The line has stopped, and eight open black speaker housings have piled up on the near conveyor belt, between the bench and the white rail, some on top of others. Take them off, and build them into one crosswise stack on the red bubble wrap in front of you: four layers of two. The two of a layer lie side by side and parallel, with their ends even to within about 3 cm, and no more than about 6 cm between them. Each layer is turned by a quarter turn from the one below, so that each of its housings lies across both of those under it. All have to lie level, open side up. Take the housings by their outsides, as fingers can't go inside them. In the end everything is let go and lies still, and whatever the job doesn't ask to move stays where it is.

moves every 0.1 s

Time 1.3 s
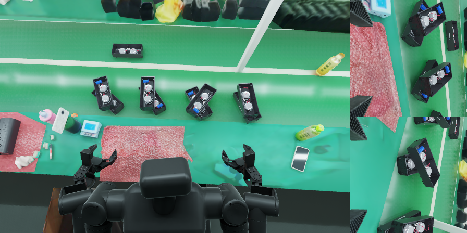C569 R577764308479560577596499527108e570719176 L409765306520559578597500476108e421729179

L502501505
L505501510498499500500
L512501522496498501500e469519526
L517500533496498502500e461531544
L524500545495499502500
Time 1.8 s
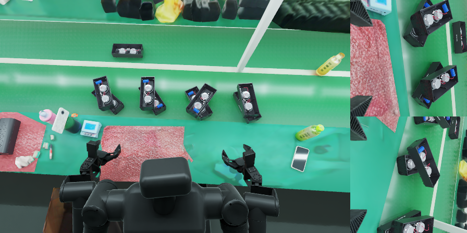C569 R577764308479560577596499527108e570719176 L413768314515566573598499481108e411737191

L528500555494498501500
L533495566494498501500
L530497567493496502500e449501612
L529503570488493503500e445483614
L534503580485492503500e450472628
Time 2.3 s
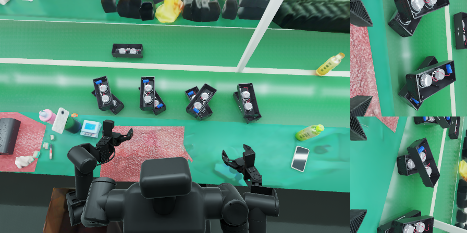C569 R577764308479560577596499527108e570719176 L428769338513570570599498483108e400748231

L535507586481490504500e462464638
L531512587478489505500e482458639
L527515584477489507500e504456630
L525511580481491507500e524456611
L528505573486494505500e537459590
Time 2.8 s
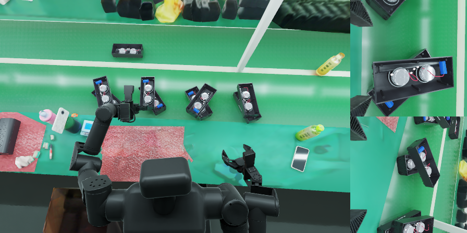C569 R577764308479560577596499527108e570719176 L444774373503587549600499497108e400735280

L528501563490496502500
L522501549493496501500
L518500539494497501500
L512500526496498500500
L508498517498498500500
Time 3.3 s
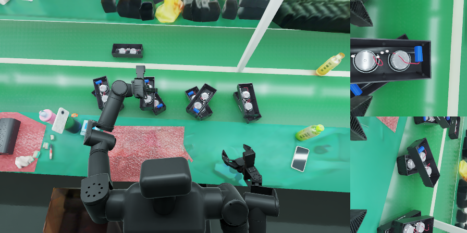C569 R577764308479560577596499527108e570719176 L454776393499592539600500503108e417720302

L502499508
L502499503e499492504
Le497494502
L498500501
hold
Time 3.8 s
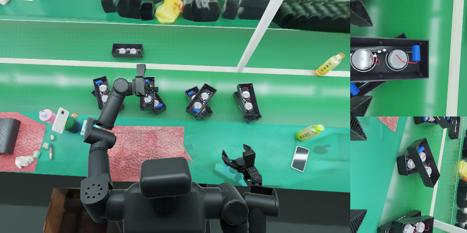C569 R577764308479560577596499527108e570719176 L454776394499592538600500503108e418718304

hold
hold
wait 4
L499506502
L499512504
L497521507
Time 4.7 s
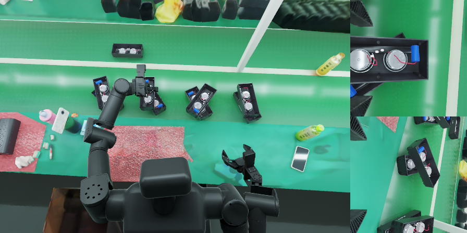C569 R577764308479560577596499527108e570719176 L454779396499592539600499503108e419717304

L498527510
L498528510
L498526509
L499519507
L498513504
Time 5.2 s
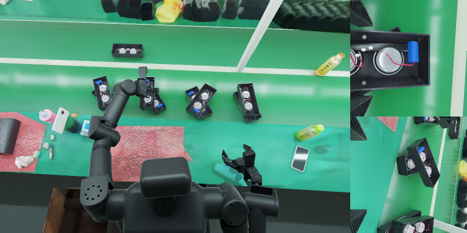C569 R577764308479560577596499527108e570719176 L454791400499592538600499503108e424715306

L499506502499500501460
L499502500499500501460
L500499500500500500460
L500500499500500500460
L500494499500500500460
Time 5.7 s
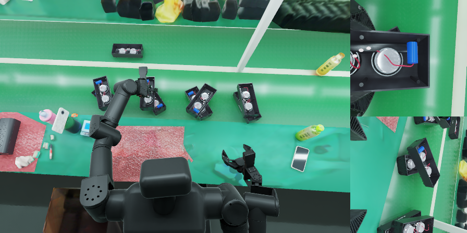C569 R577764308479560577596499527108e570719176 L453791400498593538600500503092e424714307

L500489499500500500460
L501473497
L502460494
L504462495e485497498
L503471495e488497498
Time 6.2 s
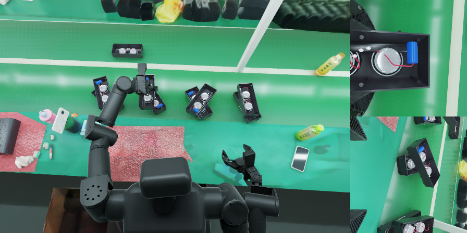C569 R577764308479560577596499527108e570719176 L454778397499593537600500504092e420714306

L498485498
L500493501
L500498501
L500498501
L500498501
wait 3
R502501504 L500500496500503500490
R503501507498501500500 L501501492500505500490
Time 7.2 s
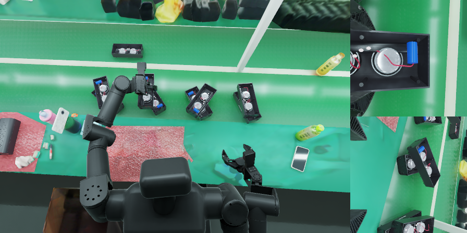C569 R577765308479561577596499526108e572720178 L454775396499592538600500501092e417714305

R507501514497501499500e532506517 L502504483500510500490
R508499520498500498500e540508523 L504506476500515500490
R513502525496500497500 L503508466500521500490
R514502530495502498500 L504509459500525500490
R517499539495502497500 L504510455499527501490
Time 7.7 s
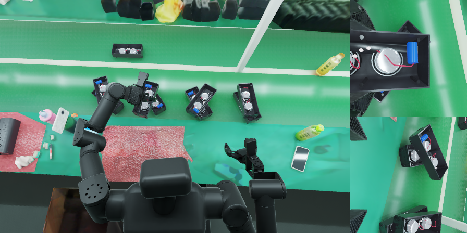C569 R583768318483569571597500524108e588728194 L456778381513592536594500467092e406717299

R519499544494502497500e541524572 L505510453499528501490e465494483
R520499549494502497500e539516579 L505509452500529500490e463489481
R521500549493502497500 L502508453501529501490
R520500550493502498500 L504508453500529501490
R519499551493502498500e522491572 L506509451500529501490
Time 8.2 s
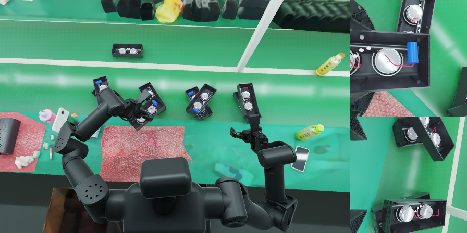C569 R593771340489579560598499519108e604735230 L458782357530592525566499424092e389712290

R519501549492503498500e522479566 L505508452501529501490
R522502547492503498500 L504509451500529501490e474477482
R522503547492503499500 L504509451500529501490
R521503546491503498500 L503509451500529501490
R520502545491503498500e507460555 L504509451499529501490
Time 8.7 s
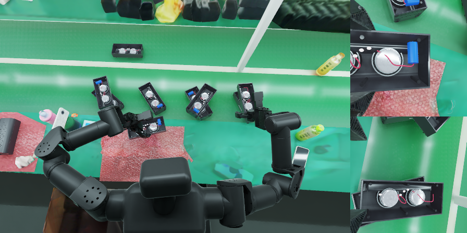C569 R603774362494588547599499514108e611723260 L460785334538592508519501402092e378703281

R519500544492502498500e502458553 L504510451499529501490
R522500537493503497500 L504509451499529500490
R515499535494502499500 L503509450499529500490
R509499529495501500500 L503510451499528500490e493503486
R509498525496501499500 L503510450499528500490e495506488
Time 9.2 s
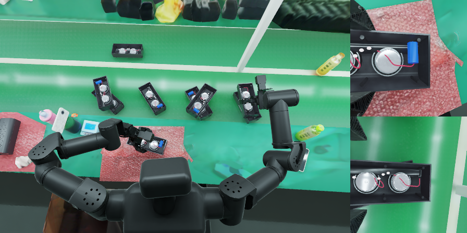C569 R612776378497593536599499511108e608709281 L462789311536593489467501406092e373700275

R506498518 L504510450498527500490
R504498513498501499500e493484516 L504509452498527500490
R503499506e498487508 L503508460499523500490
R502498503 L502507468499518500490
R502499501 L502504478499512500490
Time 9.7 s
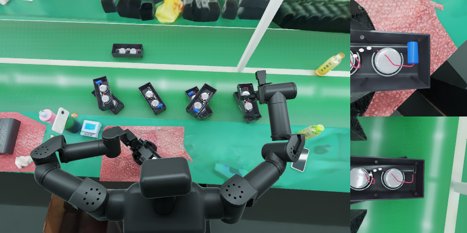C569 R613776382498594534599498510108e605703288 L463792292529592475433500426092e373702273

L501503484499508500490
L500502492500504500490
L500501495
L500501498
L500501498
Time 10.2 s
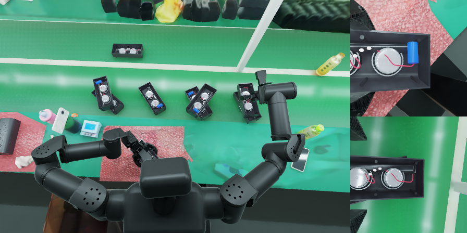C569 R614776382498594534599498510108e604704288 L464792289527592473429501429092e373702274

L499501499
L499501499
hold
R500505502 L500506499
R500511505 L500511499
R498522508500501500500 L500519498
R498529510 L500525498
R498531508 L500522498
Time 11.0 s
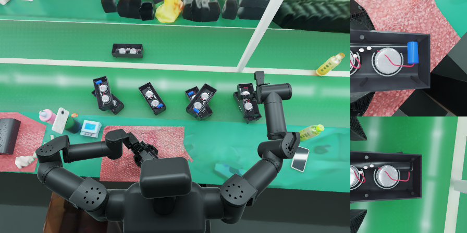C569 R614784387499594535600498509108e601706291 L463800289527593474429501429092e374705275

R498530506 L500516498
R498522505 L501509499
R497515504 L500506498
R498506503500500500460 L501503499500500500517
R498502501500500500460 L501501499500500500517
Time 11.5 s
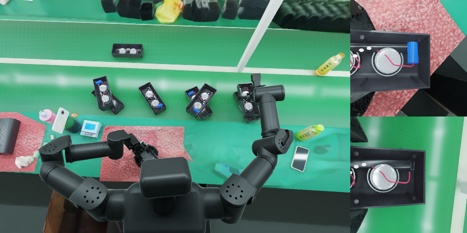C569 R614792388499594534600498509098e597708294 L463804289527593473429500429096e375706275

R499499501500500500460 L501500499500500500515
R498500500500500501460 L500500499500500500509
R498494500500500501460 L500493500
R498489500500500500460 L500487500
R496472500 L500473501
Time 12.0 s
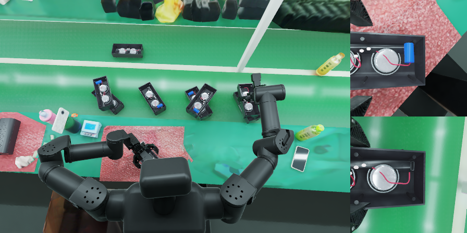C569 R613790387499595532600498508092e598707293 L464800288527592473429500430109e374705275

R492458500 L499463501
R492459501 L500467503e494493491
R493468501 L500477503e496498493
R496483500e506490498 L501490500
R499491503e504493499 L500497499
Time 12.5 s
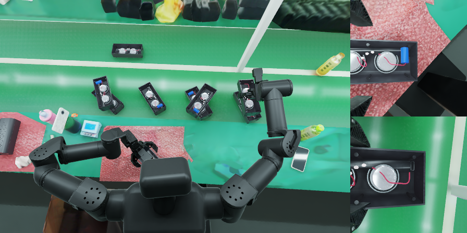C569 R610777386499594533600498509092e601703292 L464788289527593474429501430109e372702272

R503496502
R501498501
R499498502
R499498501
hold
hold
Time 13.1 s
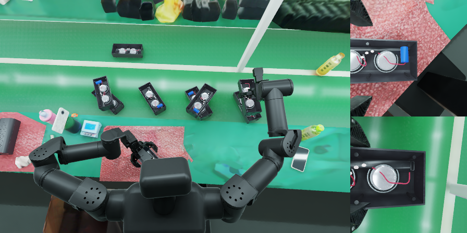C569 R610776387499594534600498509092e602702292 L464788289527593473429501430109e372702272

hold
hold
R497500496 L500500504500497500500
R494500493500499500490 L500500507500495500500
R486499486500497501490 L500500515500489500500
R481497480500496500490 L500501521500484500500
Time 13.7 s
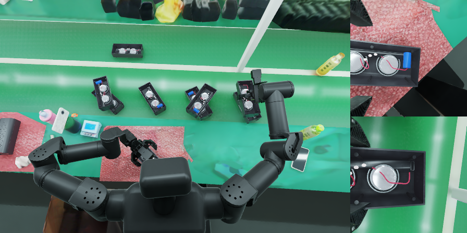C569 R606775383498594534599498511092e604704288 L464788292530592476438500422109e372702272

R474496472500495500490 L499501529500478500500
R468496468500494500490e517506476 L499501534500474500500
R463496464500493501490e517503475 L499501538500472500500
R465495462500493499490 L500500538500471500500
R461495461500493500490 L499500539501471500500
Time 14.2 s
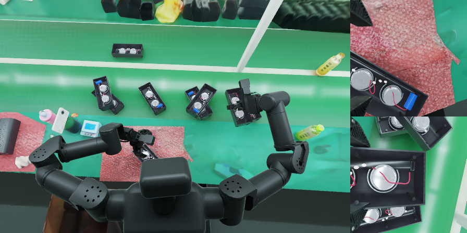C569 R588772366494594534598498522092e611707277 L463789310538592492482499402109e373705273

R457495461499492500490 L500500539501471499500e508518503
R457495463499493499490e513490484 L500500539500471499500e511524504
R455495464500492500490e512487487 L501500538500471499500
R456496464500492499490 L500500539501471499500
R453497466499492499490 L500500539500471499500
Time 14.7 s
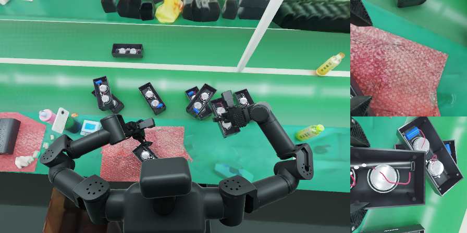C569 R565768349490594533594498534092e615706271 L463789329537592513535500406109e380716276

R449499467499492500490 L500500538500470499500
R448498469500492501490 L501499539500470498500
R447501470500492501490 L501501537500470497500e535535507
R446503472500491500490 L500501538500470498500e531523509
R444506474500491500490 L497501541499468499500
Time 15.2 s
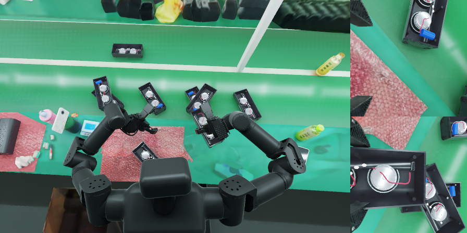C569 R540768334487594531589497546092e611711275 L462789347526591531575501434109e395732279

R443508475499492501490 L499501542499466498500e528514511
R443511476499492501490e477514523 L499503541499465498500
R444514478500491501490e475512524 L497505537499469500500
R446517481500491500490 L500502536500471499500
R446520481499491500490 L501501536500471499500e523503513
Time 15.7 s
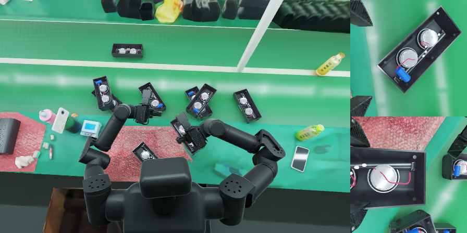C569 R513775325482594529582498558092e598720285 L461790367506591541599499487109e409738284

R447524482499492501490 L500501536500470499500e525500515
R449526484500492501490e465512519 L500501536500471500500
R453528485499493500490e467507519 L501501535500472500500
R458526489500493499490 L501500535500472500500
R466523492500494500490 L500499530500476500500
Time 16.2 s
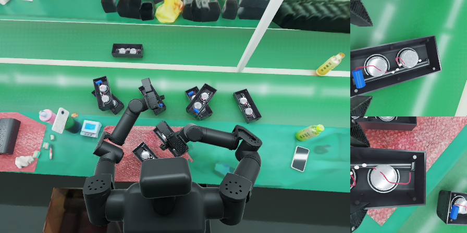C569 R489788319478594527574498567092e581727293 L461791385485591539593499538109e424737292

R471521492499495500490 L500499525500480500500e521484519
R481516494499497499490e484501508 L499499517500486500500e511485516
R486511494499497500490e489497508 L499498513501491501500
R494504499 L501499506501496501500
R498501500 L501499502
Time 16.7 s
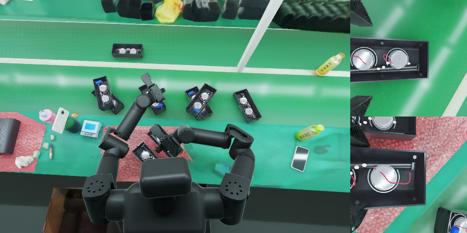C569 R482794317477594525571498570092e575729296 L461790392478591536584498554109e430732297

hold
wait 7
R500505500 L498506502
R500510500 L496512505
R500519499 L493521508
R500526498 L492526510
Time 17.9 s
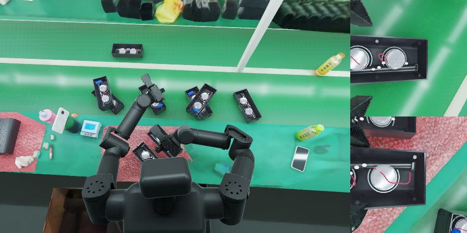C569 R482799318477594526571498570092e574730295 L459796394478590537584498554109e432731298

R501523497 L492527510e504488509
R501517496 L493525509e507486510
R500510498 L491518509
R501507498 L494516506
R500503499500500500516 L498507503499500500460
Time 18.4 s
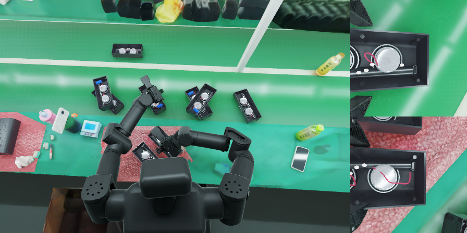C569 R482805318477594526571498570092e574732293 L457807398478591536584499554107e435727301

R500501498500500500516 L499501500499500500460
R500500499500500500514 L500499501500500499460
R501500499499500500508 L501500500500500499460
R501494499 L501494500500500499460
R502488499 L501489499500500499460
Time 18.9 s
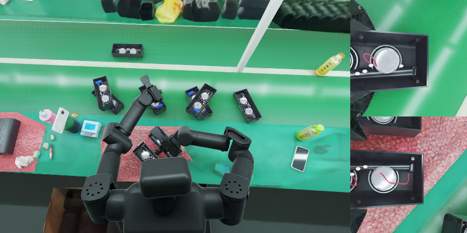C569 R482803317477594525571499570107e574731294 L456806398478591535584499554092e435726302

R501474500 L501473497
R501464500 L502461493e474500497
R500468502 L504463495e476498498
R501478502 L502471496
R502490501e502489507 L502484498
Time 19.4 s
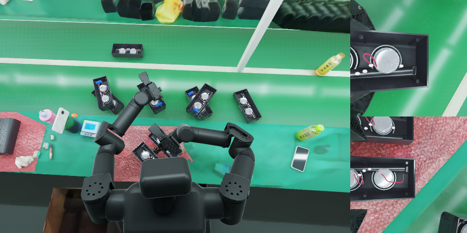C569 R481789317476594525571499570107e574727297 L457792395478591535584499554092e426727301

R502497501e502492505 L501493501
R503501501
R502502499
R502502499
R502502499
R501502499
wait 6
R505500503501501500500 L500498496500502500490
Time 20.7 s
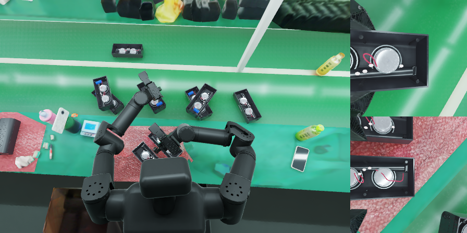C569 R482789317477594525571499570107e576725298 L457790395479591536584498554092e425727300

R511500505 L501497493500504500490
R524500511500502500500 L502496486500507500490
R533499516500503500500 L503495482500510500490
R547499525501505500500 L503492476500513500490e470501489
R555498528502506501500 L503490472500514501490e466498488
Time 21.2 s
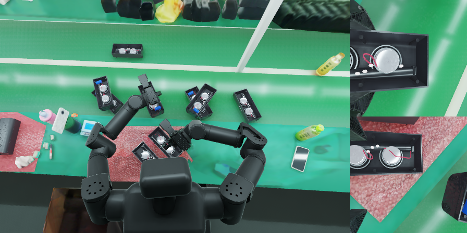C569 R498790324477594527574499567107e588721293 L458786386485591539592498540092e415728296

R563499531502507500500 L502488466500518502490
R564500530501507500500 L505487462500521500490
R565499532501507500500 L504489458500521500490
R565499532502507500500 L505488457500521500490
R566499532502507500500 L506490456500522500490
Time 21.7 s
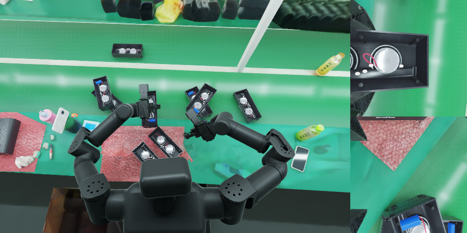C569 R529790339479593531581499559107e607710282 L460779367500591542600498505092e398726288

R565499530501506500500 L505491456500522500490e467483484
R566499531501507500500e518489477 L504494455500522500490e468481484
R565499531502507500500e515492480 L503494455500523501490
R564500529501507500500 L504497454500522501490
R565500529501507500500 L505498454500522500490
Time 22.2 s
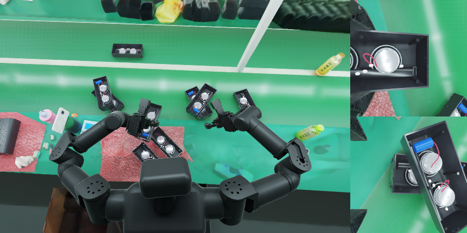C569 R561791353482592534586499550107e615704272 L462776344516590539594498465092e384719280

R565499531501507500500 L504501454499521500490
R565498532502507500500 L503502457500520500490
R563497532502507500500 L503504462500518500490
R564498531501507500500e499504501 L503505465499516501490
R562498531502506501500e496507505 L502504472499513500490
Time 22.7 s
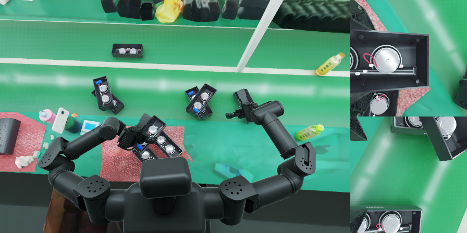C569 R594790369485591538591498541107e616702271 L464777325528591532577498437092e377715273

R559500529502507502500 L502504476500511500490
R552501524501506500500 L501504483500508500490
R543498523501505500500 L502504486499506500490
R528498518501503501500 L500502493
R520498513 L500502497
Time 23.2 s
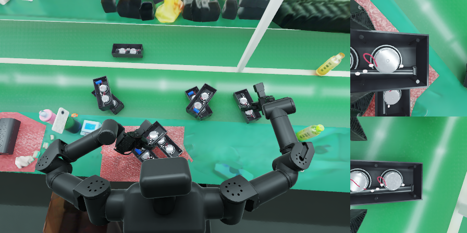C569 R616791378487591539594499534107e613703276 L464778319531591529570499429092e376715270

R508498507 L500502498
R502497504 L500501498
R499498503
R499498502
R499498502
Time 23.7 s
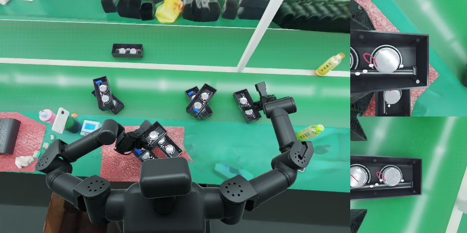C569 R618791379487591540594499534107e612704277 L464778318531591529570499429092e376715270

R499498502
R499498502
hold
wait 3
R499506502 L500506500
R499512504 L500511500
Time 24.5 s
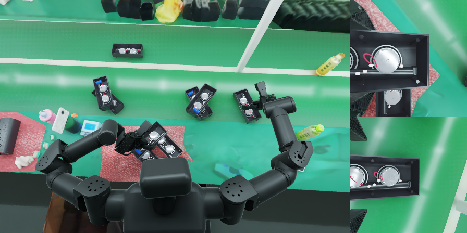C569 R617791380487591540594498534107e611704278 L464779318531591529570499429092e376715270

R498523506 L501518499
R497530507 L502524499
R495532507 L501522497
R497529508 L502517497
R498522506 L502510498
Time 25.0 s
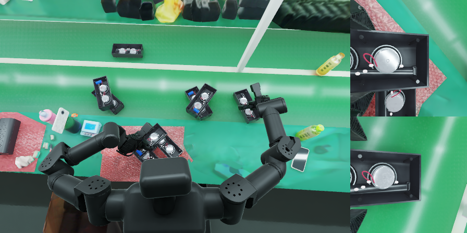C569 R616804385487591540594499534107e605710284 L464788319530591529570499429092e376719268

R498516504 L502506498
R500507503500500500460 L502503499500500499517
R500502500500500500460 L501501499500500499517
R502499500500500499460 L501500499500500500515
R500500499500500500460 L500500499500500500509
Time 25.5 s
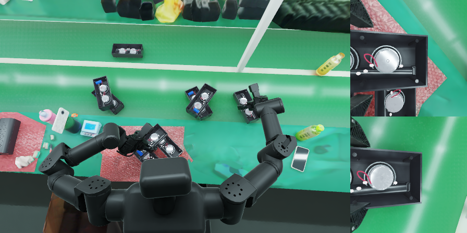C569 R615807386487591540594498534092e603712286 L464789319531590529570499429107e376719267

R500494500500500500460 L501494499
R500489500500500500460 L500487499
R497472499 L499472502
R494458499 L498462502
R494459500 L499467505
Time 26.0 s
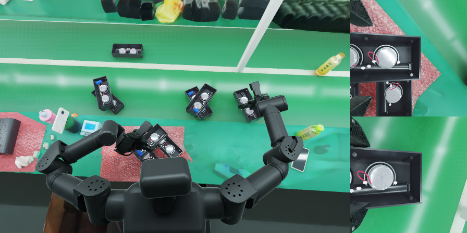C569 R613797384487591539594499534092e607708283 L464778318532591528570497429109e376715270

R494468501 L498477505
R497483500e504499495 L499489502
R500491502e501502497 L499496502
R500498501
hold
